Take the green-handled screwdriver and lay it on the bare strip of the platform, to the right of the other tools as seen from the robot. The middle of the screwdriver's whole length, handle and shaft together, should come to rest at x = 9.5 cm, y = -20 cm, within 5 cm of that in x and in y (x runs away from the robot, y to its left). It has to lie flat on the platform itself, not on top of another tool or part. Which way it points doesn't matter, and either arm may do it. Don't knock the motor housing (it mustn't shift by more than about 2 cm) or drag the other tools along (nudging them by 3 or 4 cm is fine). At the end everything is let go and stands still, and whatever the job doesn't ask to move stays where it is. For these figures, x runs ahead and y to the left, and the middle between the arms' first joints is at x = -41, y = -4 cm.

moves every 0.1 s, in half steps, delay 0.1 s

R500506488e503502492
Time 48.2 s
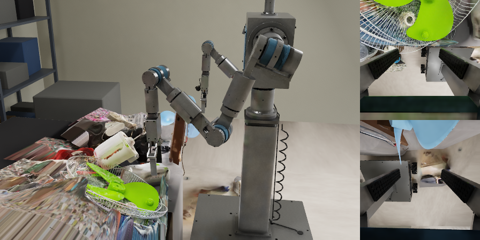C520 R533681778497600502513499599092e593641779 L477675582505600500513500599092e532632569

R506524457504500499500e512510472 L503502495
R510540414506498499500e523516446 L503502495
R511544375506494503500e530518425
R513536347505492507500e538514412
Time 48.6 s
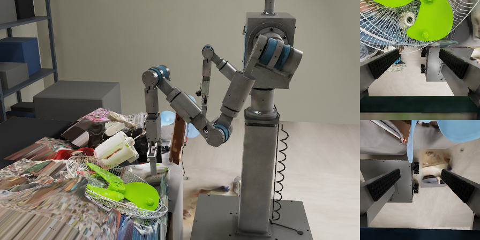C520 R533687763496600504512496599092e596643771 L477675582505600500513500599092e531632569

R514520328502492512500e541510407
R512502327499494518500e544504411
R512486343495494519500e542498423
R513480375494494515500e532496441
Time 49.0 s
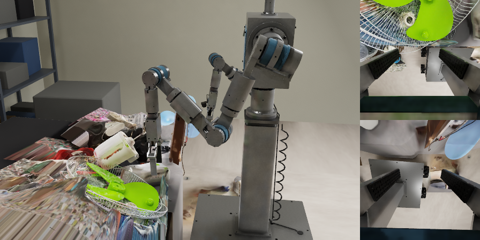C520 R535690731486599505507496600092e603645754 L477675582505600500513500599092e531632569

R508484426495498511500e521496465
R505494475e510498488
hold
R503502506
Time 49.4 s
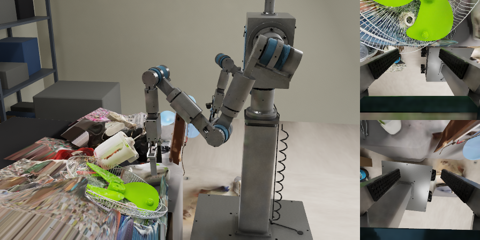C520 R536687712478597500504501600092e608645746 L477675582505600500513500599092e532632569

R503502506
R503502506
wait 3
R496504499e494500499
R479510497500496500500e486500500
R461520495502492500500e474500500
R442530492502490500500e462500499
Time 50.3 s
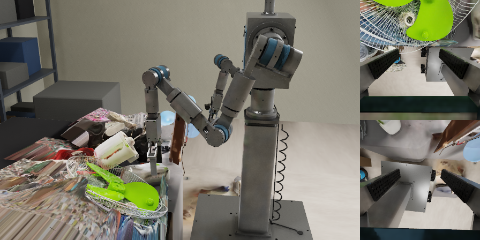C520 R535688712478598501503500600092e607645746 L477675582505600500513500599092e532632569

R428536488500488500500e452498501
R415540488498488498500e443496500
R407542487498486498500e435494499
R401544488498486500500e432492502
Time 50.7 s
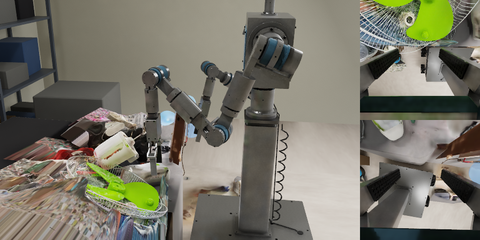C520 R520696711479598499495500600092e597644746 L477675582505600500513500599092e532632569

R397544488498486500500e430488502
R397542488496486501500e427484500
R400538490494488501500e430480502
R404534491494490501500e432478502
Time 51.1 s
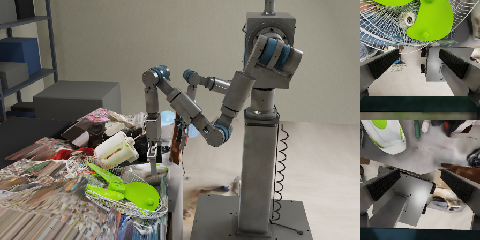C520 R498706708480598495483502599092e582642746 L477675582505600500513500599092e532632569

R412528492494492501500e436476501
R418524493494494501500e439474500
R428520494494494503500e447474499
R441516496496496503500e456478500
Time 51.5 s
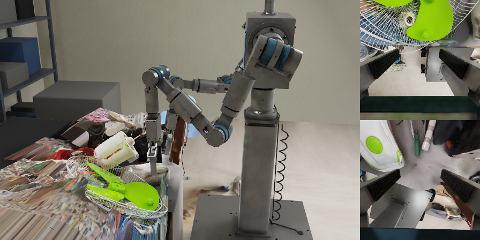C520 R479713706480597489477506597092e567636746 L477675582505600500513500599092e532632569

R453510497496496501500e464480499
R465506497e474484500
R480504499e486492502
R492500501e496498503
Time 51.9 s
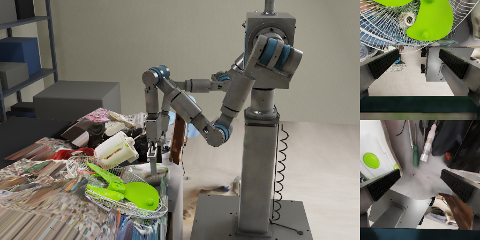C520 R468716706479597486474508596092e559632746 L477675582505600500513500599092e532632569

hold
hold
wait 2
R497510494498500500460
R496518488498500500460
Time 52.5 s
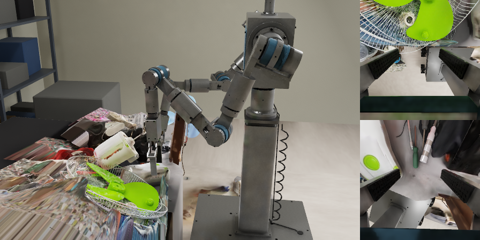C520 R467716705479597486474509596086e558631746 L477675582505600500513500599092e532632569

R496520488498500498460
R497516490498500498474
R495514493498500500490
R497514492
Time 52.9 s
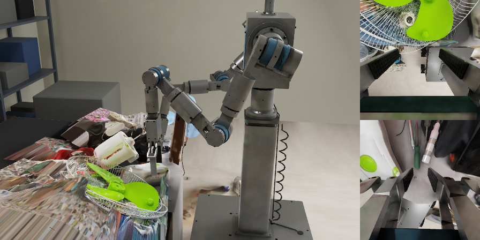C520 R466720703480597484474510596036e557631745 L477675582505600500513500599092e532632569

R497512494
R497510494498500498500e489494508
R497510494e489494508
R497510496
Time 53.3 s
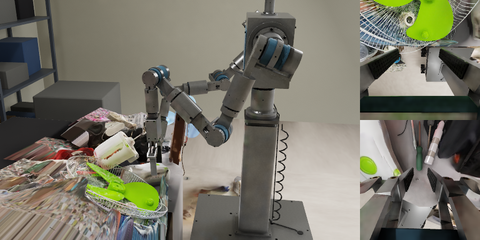C520 R466722701480596483474512596035e556630745 L477675582505600500513500599092e532632569

R497506496
R497504496
R497506496498500500500
R497506496
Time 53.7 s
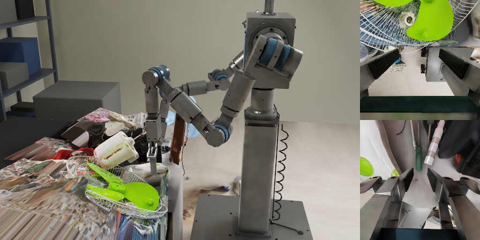C520 R465724701480596482474512596035e555629745 L477675582505600500513500599092e532632569

R499506496
R500506498
R500504498
R498504498500498498500e491496507
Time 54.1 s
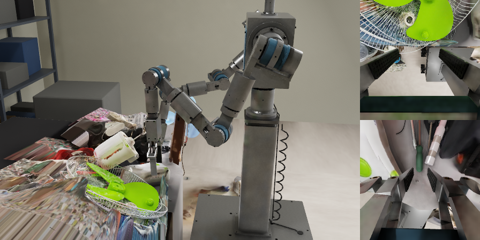C520 R465726700480596482474513596035e555629745 L477675582505600500513500599092e532632569

R497504496e489494508
R496502499
R500504498
R500504498
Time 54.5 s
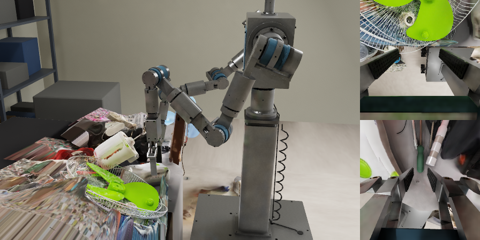C520 R465727700481596482473513595035e553628745 L477675582505600500513500599092e532632569

R500504498
R500504498498500500500
R498504498
R499504496
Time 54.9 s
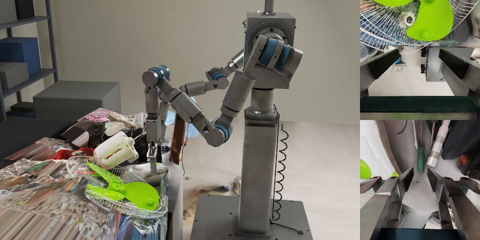C520 R465727699481596481473514595035e553628745 L477675582505600500513500599092e532632569

R500504498
hold
hold
hold
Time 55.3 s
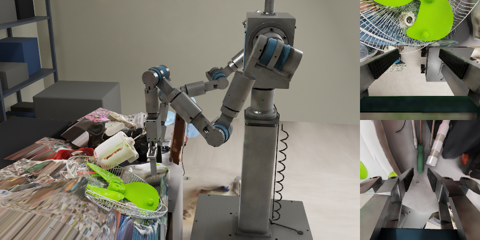C520 R465728699481596481473514595035e553628745 L477675582505600500513500599092e532632569

hold
R497510496
R495522495
R495518497500500498500
R497512496
R495512497
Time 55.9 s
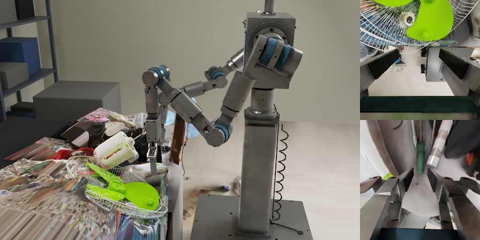C520 R464732699482597481473514595035e551626743 L477675582505600500513500599092e532632569

R497512496
R498508498
R498504500500500500477
R500500500500500500477
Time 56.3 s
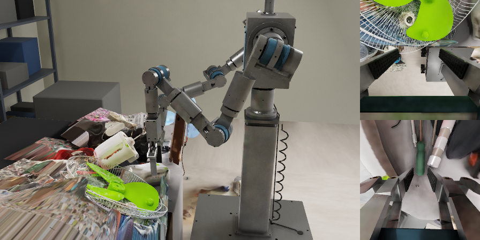C520 R464734698482597481473514595029e550624742 L477675582505600500513500599092e532632569

R500500500500500500488
R500500500500500500490
R500500500500500500490
R500500500500500500490
R502480502
R505460505
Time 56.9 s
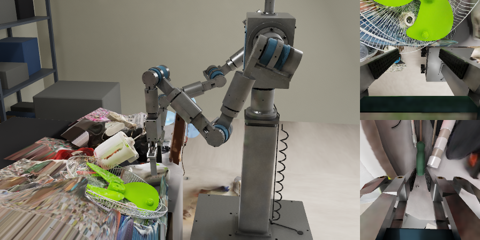C520 R463733698482596481473514595022e550625743 L477675582505600500513500599092e532632569

R517448520
R527442533
R517468522
R505496507e500502514
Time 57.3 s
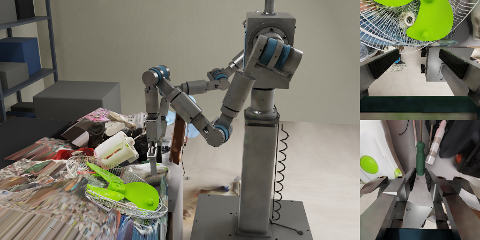C520 R466722701482596481473514595022e555630748 L477675582505600500513500599092e532632569

Re495500509
hold
hold
hold
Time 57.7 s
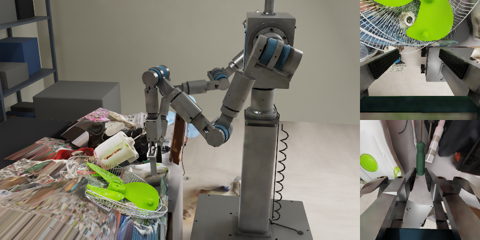C520 R467722702482596480473514595022e556630749 L477675582505600500513500599092e532632569

R509498507504506499490
R520498513506510501490
R522498515506510501490
R520500513506508499490
R520500513508508501490
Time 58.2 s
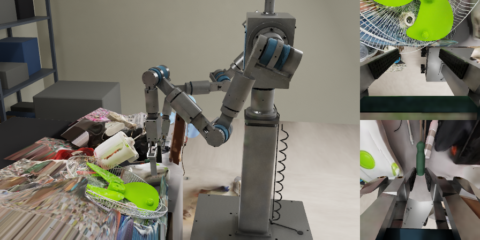C520 R470721704481597485480511597022e559633749 L477675582505600500513500599092e532632569

R523502517508510501490
R524504515508510501490
R520502513506508501490
R520504513506508499490
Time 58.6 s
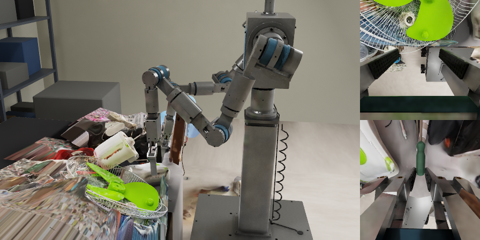C520 R475721707479597492488505599022e563635749 L477675582505600500513500599092e532632569

R520508515508512499490
R522510513510510501490
R520508511508508501490
R518510512506508501490
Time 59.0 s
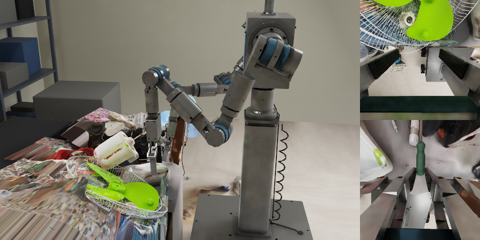C520 R479723711479598500496499600022e566636748 L477675582505600500513500599092e532632569

R516514510506510501490
R516516510506510499490
R515512508506508499490e501502504
R511508507504504501490e501502506
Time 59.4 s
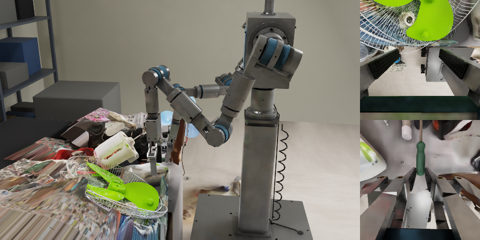C520 R482725713478597506502495600022e568637747 L477675582505600500513500599092e532632569

R509510507504504501490
R507510507504506499490
R509510505504504499490
R507508505504504501490
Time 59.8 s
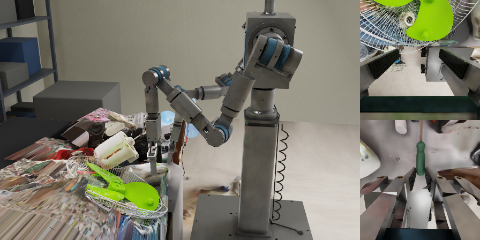C520 R485728715479597510507491599022e569638747 L477675582505600500513500599092e532632569

R507508505504504501490
R506508503504504499490
R506506503
R506506501502504500490
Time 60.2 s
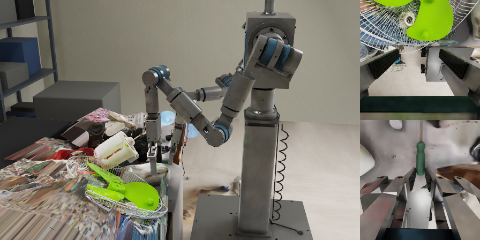C520 R486730715479597513510488599022e570638746 L477675582505600500513500599092e532632569

R504506501
R502506502e495500511
R502506502e494500513
R501504504
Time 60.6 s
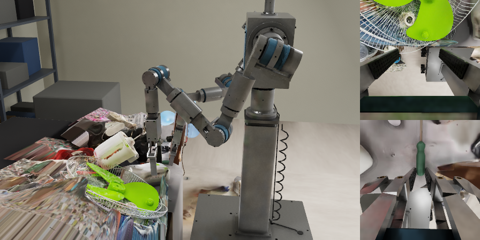C520 R487731716479597515512487599022e570638746 L477675582505600500513500599092e532632569

R500504502
R500504502
R502506500
R502506500
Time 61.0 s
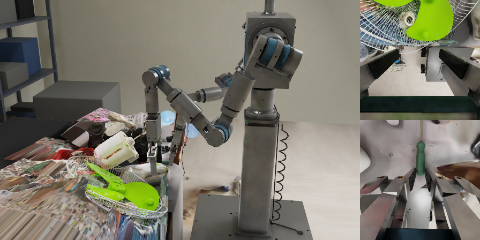C520 R487732716479597515512487599022e570638747 L477675582505600500513500599092e532632569

R502504502
R502504502
R502504502
R500504500
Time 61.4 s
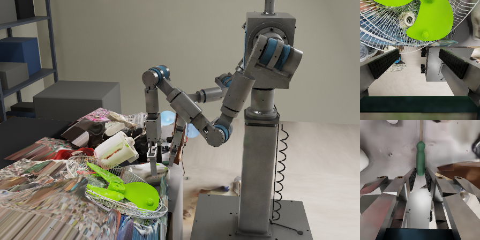C520 R487732716479597515512487599022e570638747 L477675582505600500513500599092e532632569

R502504500
R502504502
R500504502
Re493498509
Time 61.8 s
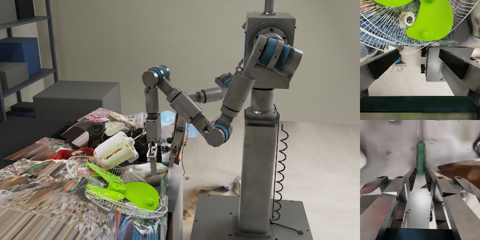C520 R488733717479597515512487598022e570638747 L477675582505600500513500599092e532632569

Re493498509
hold
hold
hold
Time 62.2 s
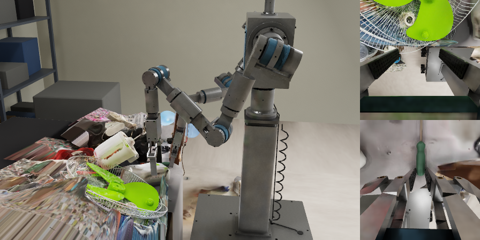C520 R488734717479597515512487599022e569638748 L477675582505600500513500599092e532632569

R500500500500500500519
R500500500500500500519
R500500500500500500514
hold
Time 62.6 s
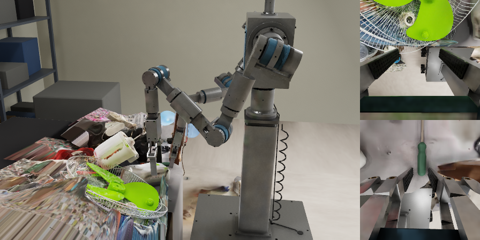C520 R488734717479597515512487599038e569638748 L477675582505600500513500599092e532632569

hold
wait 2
R507472495
R513442490
R516424482
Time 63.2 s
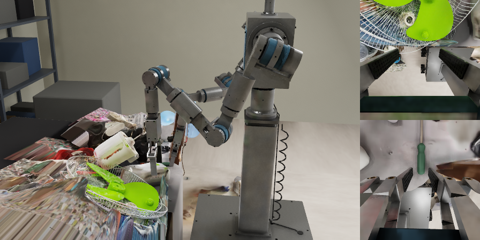C520 R489729716479597515511487599039e570638749 L477675582505600500513500599092e532632569

R516416473
R514424474
R513432476
R506462487
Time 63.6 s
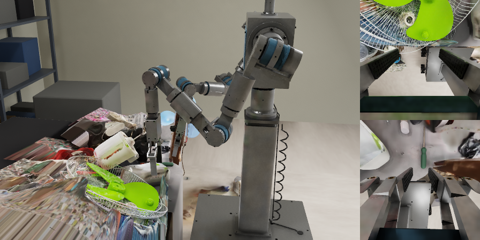C520 R493713711479597515511487599039e569638747 L477675582505600500513500599092e532632569

R501492496
hold
hold
hold
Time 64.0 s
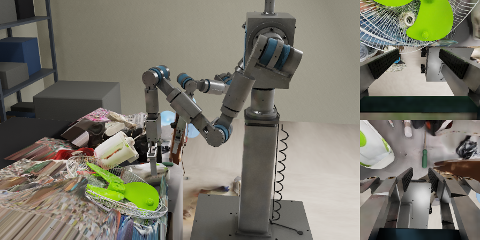C520 R493709709479597515511487599039e569638746 L477675582505600500513500599092e532632569

hold
hold
hold
hold
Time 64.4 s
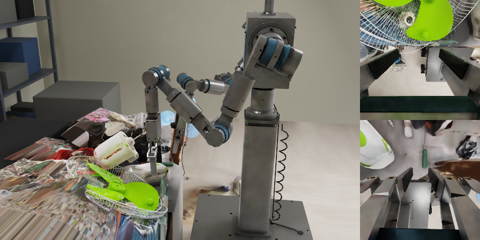C520 R493709709479597515511487599039e569638746 L477675582505600500513500599092e532632569

hold
hold
hold
hold
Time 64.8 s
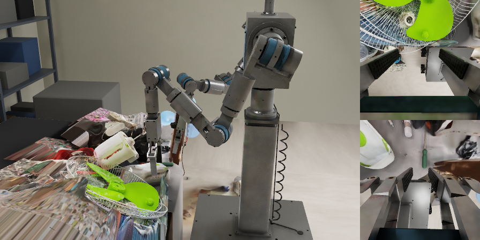C520 R493709709479597515511487599039e569638746 L477675582505600500513500599092e532632569

hold
hold
hold
hold
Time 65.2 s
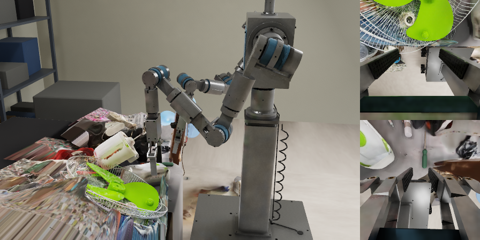C520 R493709709479597515511487599039e569638746 L477675582505600500513500599092e532632569

done
